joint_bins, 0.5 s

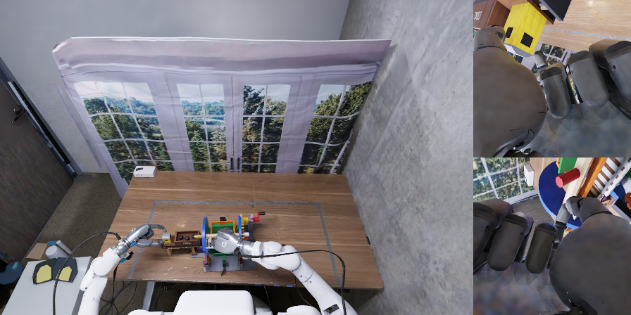R joints -52 -44 -16 -144 -76 42 20, 389 33 251, 72 13 -69, -26 -86 -43, 0, tips -62 -159 218, -63 -163 221, -35 -148 128, -15 -150 123, 1 -156 117. L joints 74 48 -15 -81 -6 -43 -31, 444 325 169, 4 -77 -64, 100 5 0, 45, tips -61 143 221, -61 199 222, -27 155 120, -5 155 118, 13 161 109. Camera -129 -55 1312, 70 1 -71, 1 -100 -1

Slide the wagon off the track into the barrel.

128 128 128 128 128 128 128 0 128 128 128 128 128 128 128 128 128 128 128 128 128 128 128 128 127 130 126 130 130 129 108 129 129 128 129 127 128 128 128 128 128 128 128 128 128 128
